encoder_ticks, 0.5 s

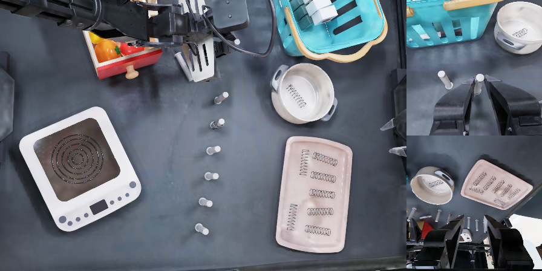R joints 15 -42 50 2 53 -2, -71 -239 175, -14 45 -88, -96 -29 0, 32. L joints 17 13 40 16 -21 -11, 112 -4 76, 14 -82 -55, -99 -16 -1, 10. Camera -120 202 715, 10 -22 -97, -3 -97 22
2217,1568,2620,2070,2646,2021,32,2239,2197,2504,2235,1812,1920,10

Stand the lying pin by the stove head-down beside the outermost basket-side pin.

2217,1568,2620,2070,2646,2021,32,2248,2219,2498,2236,1806,1916,0
